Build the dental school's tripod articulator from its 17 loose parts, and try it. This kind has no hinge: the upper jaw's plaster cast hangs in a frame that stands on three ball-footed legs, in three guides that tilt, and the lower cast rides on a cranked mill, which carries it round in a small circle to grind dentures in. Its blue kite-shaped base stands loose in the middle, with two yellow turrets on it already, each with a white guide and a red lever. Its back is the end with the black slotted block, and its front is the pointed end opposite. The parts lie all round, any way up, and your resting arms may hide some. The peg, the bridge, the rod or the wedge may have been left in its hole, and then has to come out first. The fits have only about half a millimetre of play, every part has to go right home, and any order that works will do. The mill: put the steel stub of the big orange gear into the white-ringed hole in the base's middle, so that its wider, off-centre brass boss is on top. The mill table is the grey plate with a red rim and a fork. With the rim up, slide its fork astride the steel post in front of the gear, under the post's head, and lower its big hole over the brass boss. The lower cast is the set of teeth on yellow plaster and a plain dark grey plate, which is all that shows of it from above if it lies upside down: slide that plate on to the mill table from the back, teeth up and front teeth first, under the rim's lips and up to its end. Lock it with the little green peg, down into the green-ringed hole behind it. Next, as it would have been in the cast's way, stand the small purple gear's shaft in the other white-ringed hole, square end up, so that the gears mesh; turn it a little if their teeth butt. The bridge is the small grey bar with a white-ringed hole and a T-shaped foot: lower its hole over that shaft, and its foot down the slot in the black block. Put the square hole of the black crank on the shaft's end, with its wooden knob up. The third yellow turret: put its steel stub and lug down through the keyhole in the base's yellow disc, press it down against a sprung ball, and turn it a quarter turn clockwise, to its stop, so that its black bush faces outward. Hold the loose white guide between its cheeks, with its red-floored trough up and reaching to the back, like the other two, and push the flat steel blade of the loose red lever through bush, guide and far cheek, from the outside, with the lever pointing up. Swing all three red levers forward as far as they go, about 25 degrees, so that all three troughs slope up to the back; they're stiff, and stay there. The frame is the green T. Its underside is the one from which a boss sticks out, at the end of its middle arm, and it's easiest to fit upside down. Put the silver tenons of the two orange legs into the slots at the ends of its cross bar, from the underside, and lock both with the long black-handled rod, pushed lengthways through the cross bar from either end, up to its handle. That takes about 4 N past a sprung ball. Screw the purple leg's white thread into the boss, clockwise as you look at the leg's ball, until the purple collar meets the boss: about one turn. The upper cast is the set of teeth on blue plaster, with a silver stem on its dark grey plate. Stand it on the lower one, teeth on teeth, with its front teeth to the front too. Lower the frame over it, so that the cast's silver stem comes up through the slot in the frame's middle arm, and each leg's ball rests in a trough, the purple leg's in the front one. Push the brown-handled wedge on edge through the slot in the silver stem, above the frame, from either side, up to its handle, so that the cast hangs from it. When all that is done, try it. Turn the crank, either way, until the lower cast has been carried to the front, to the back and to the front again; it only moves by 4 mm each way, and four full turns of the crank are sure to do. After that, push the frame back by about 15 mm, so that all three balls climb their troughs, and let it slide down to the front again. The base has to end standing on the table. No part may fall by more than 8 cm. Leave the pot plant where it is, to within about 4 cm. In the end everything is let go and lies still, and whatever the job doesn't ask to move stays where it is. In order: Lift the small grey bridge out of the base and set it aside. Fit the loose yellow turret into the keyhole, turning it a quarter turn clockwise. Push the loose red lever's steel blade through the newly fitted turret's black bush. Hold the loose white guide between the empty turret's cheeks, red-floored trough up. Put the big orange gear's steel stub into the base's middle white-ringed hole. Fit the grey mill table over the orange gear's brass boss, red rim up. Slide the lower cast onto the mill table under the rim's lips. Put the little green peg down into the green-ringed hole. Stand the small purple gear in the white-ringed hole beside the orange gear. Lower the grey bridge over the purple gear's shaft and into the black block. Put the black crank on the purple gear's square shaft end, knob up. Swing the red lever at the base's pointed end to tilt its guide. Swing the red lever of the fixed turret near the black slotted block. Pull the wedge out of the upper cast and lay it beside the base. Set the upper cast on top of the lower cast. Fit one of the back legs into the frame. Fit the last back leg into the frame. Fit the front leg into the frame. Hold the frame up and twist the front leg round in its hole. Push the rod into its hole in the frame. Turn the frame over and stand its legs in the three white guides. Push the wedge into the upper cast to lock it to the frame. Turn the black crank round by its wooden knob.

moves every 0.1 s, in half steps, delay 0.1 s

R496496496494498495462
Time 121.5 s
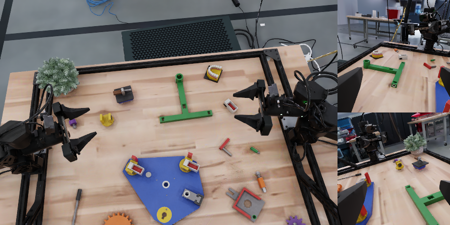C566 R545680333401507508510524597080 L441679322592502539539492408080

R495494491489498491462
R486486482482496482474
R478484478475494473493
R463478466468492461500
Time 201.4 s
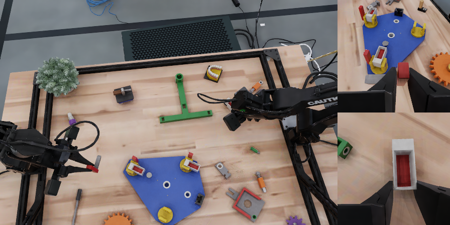C566 R555719349471586541580498560022 L445681286578561485482499402010

R463438448495486506490 L594470427501514508491
R454434421493482507490 L597484411501516508491
R450436402493478509490 L595496411503516508491
R448440394493478509490 L588514402503516506491
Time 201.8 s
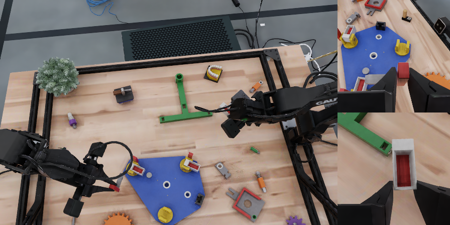C566 R547707336463586535573503568022 L463678271572566478472499404010

R448444396493480507490 L583524400503514506491
R440452397493482505490 L572542401503512506491
R432460399493484505490 L566552404504510504491
R422472402494486503490 L550576423502508504491
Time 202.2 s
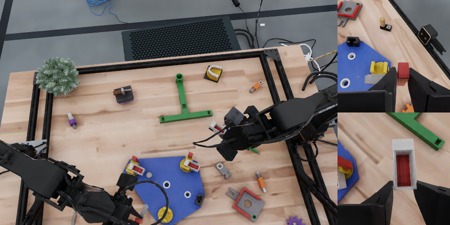C566 R536697315455586526563510577022 L479684251566570473462500407010

R411482403494486503490 L538590440502506502491
R412494401496488504490 L520594466
R416502395496488504490 L508590485
R425514390494488503490 L500566498
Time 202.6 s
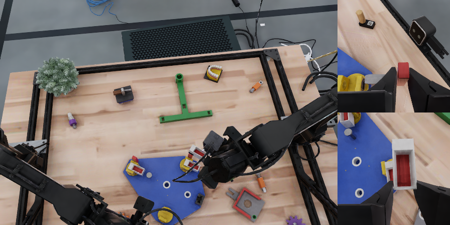C566 R519695295452586518555513583022 L485702240564571471458500409010

R429520388494488503490 L498546502
R437530385494490501490 L500520502
R443534386494490501490 L500508500
R456534397496490502490
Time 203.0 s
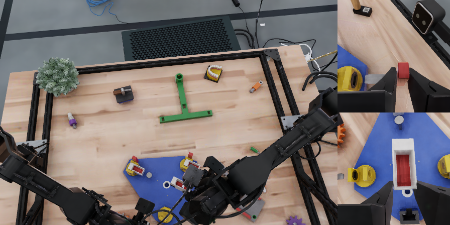C566 R506700272449585511548517586022 L485710240564571471459500409010

R467534410496492502490
R480528438498494502490
R486520458
R494508481
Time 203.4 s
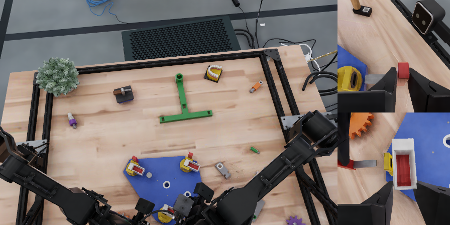C566 R500707256448585507544519588022 L485710240564571471459500409010

R497500494
hold
hold
hold
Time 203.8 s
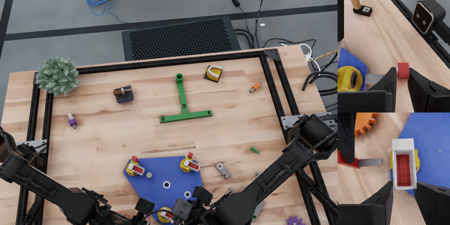C566 R500708255448585507543519588022 L485710240564571471459500409010

hold
R500504498
R500508500498502500490
R500512498
R498510498498502500490
R498508498498504502490
R500510498
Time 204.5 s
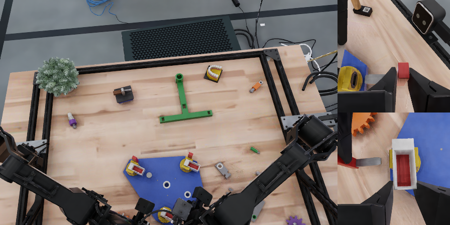C566 R500709255448585507544520587022 L485710240564571471459500409010

R502512498
R500510498500502500490
R502506500
R502502504
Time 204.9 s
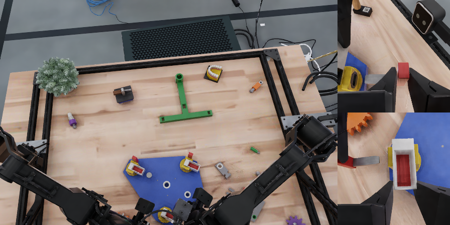C566 R500711254448585507546521586022 L485710240564571471459500409010

R502502504506500497490
R500500500515500493490
R498500498517500492490
R498502498517500490490
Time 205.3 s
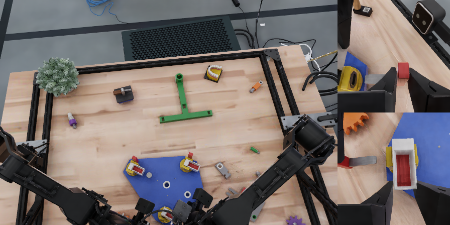C566 R500712255450586513547515587022 L485710240564571471459500409010

R498502498517500490490
R498500500519500492490
R500504500511500495490
R500508498
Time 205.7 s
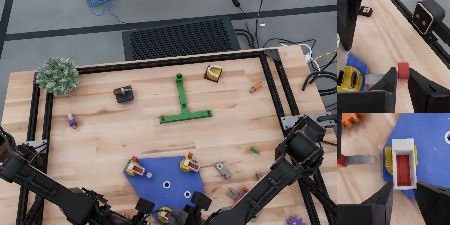C566 R500712255455587523547501588022 L485710240564571471459500409010

R498508498
R500510498
R500510498
R500512498
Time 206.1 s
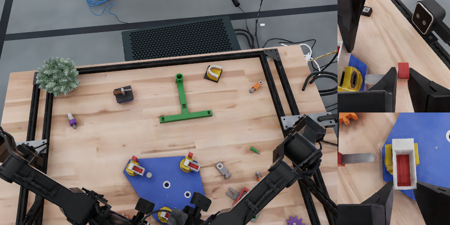C566 R500714254456587523547500588022 L485710240564571471459500409010

R500512500
R500508498
R500508498
R500506498
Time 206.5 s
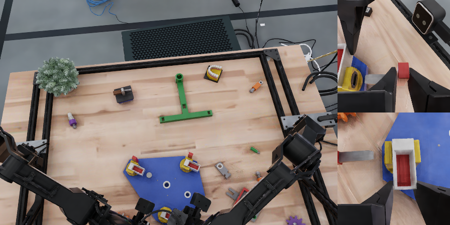C566 R500715254456587523547500588022 L485710240564571471459500409010

hold
hold
hold
R500502500504498500490 L502500504500502502491
R502502500508498499490 L502500504
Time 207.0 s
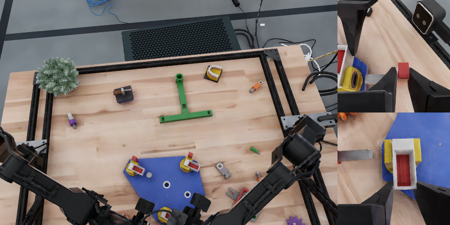C566 R500716254456587523547500588022 L485710241564571472459500409010

L503502506
L503502506
L501502506
L501502506
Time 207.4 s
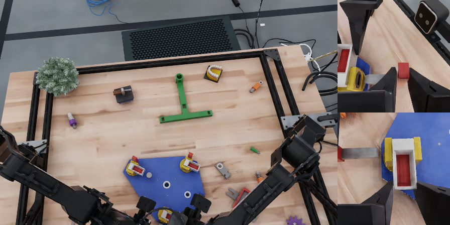C566 R500716254456586525547498588022 L486710242563572471459500409010

L503502508
L503502508498502500491
L503502508
L503502508
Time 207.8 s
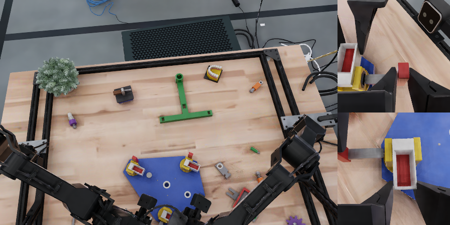C566 R500716254456586525547498588022 L486710243563572470458499409010

L501502506
L501502508
L503502508
L503500510
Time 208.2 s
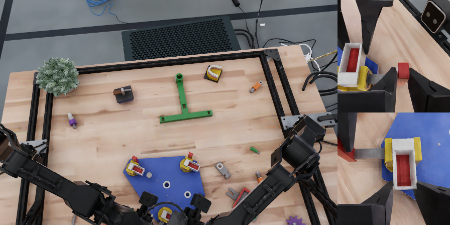C566 R500716254456586526546497588022 L487710245563571470458499409010

L503500508
L503502508
L503502508
L503500506
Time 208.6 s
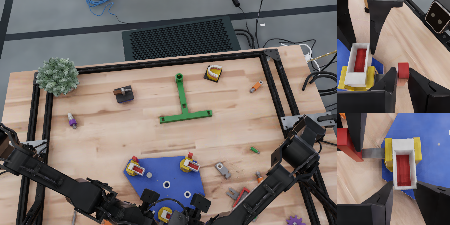C566 R500716254456586526546497589022 L488710247563571470458499409010

L503500508
L503500508
L501502506
L502502504
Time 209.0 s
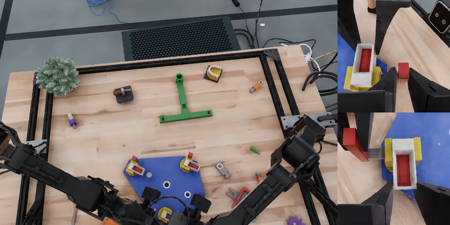C566 R500716254456586526546497589022 L489710248563571470458499409010

hold
hold
hold
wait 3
R502498500500498500515
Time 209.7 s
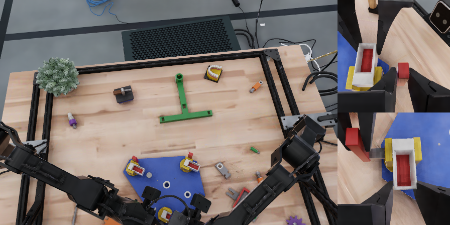C566 R500716254456586526546497589022 L489710249563571470458499409010

R500500502500500500515
R500500502500500500512
hold
hold
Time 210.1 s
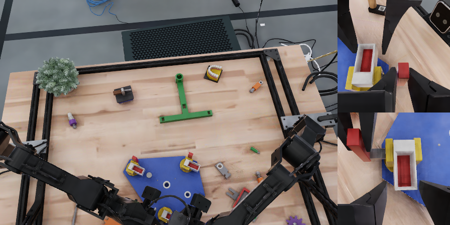C566 R500716254456586525546497589035 L489710249563571470458499409010

hold
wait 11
L502500504
L503498506
L505500511
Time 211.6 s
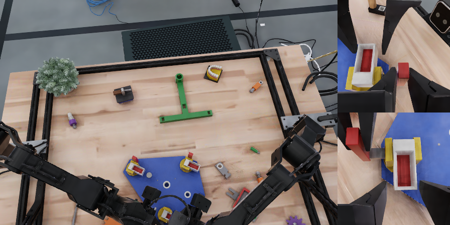C566 R500716254456586525546497589035 L489710249563571470458499409010

L503500508
L503500510502498500491
L503500508
L505500511
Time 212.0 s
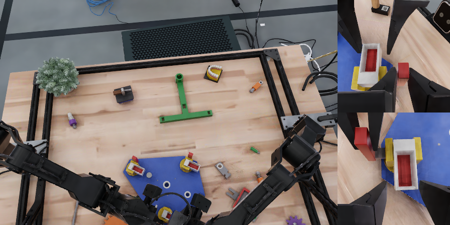C566 R500716254456586525546497589035 L489710250563572470458499409010

L505498511
L505498509500498498491
L505498509
L503500510
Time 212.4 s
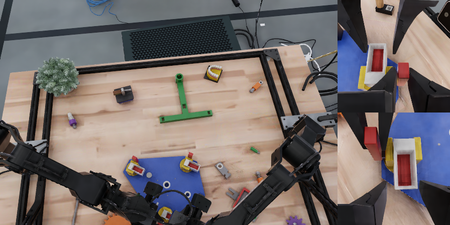C566 R500716254456586525546497589035 L490710252563571471459499409010

L505498509
L504500504
hold
hold
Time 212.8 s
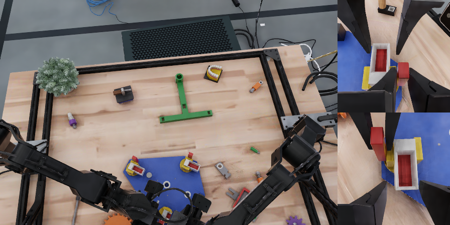C566 R500716254456586525546497589035 L491710253564571470458499409010

hold
R502494498
R506488497
R511480493
R513474493
R511476493
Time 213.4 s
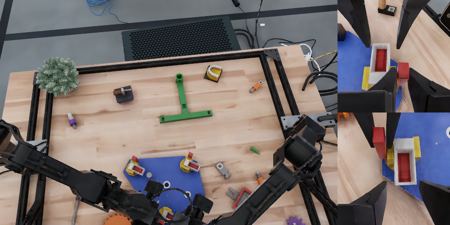C566 R502714253456586525546497589035 L491710253564571470459499409010

R507482495
R509484495
R509482495
R508484497
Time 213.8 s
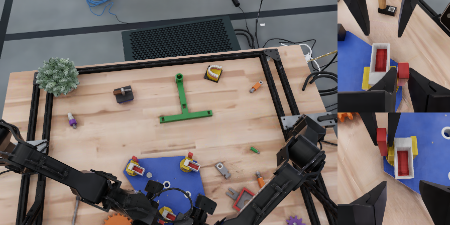C566 R503710252456586525546497589035 L491710253564571470459499409010

R506486497
R506486497
R504488498
R504490498 L496500502497500492491
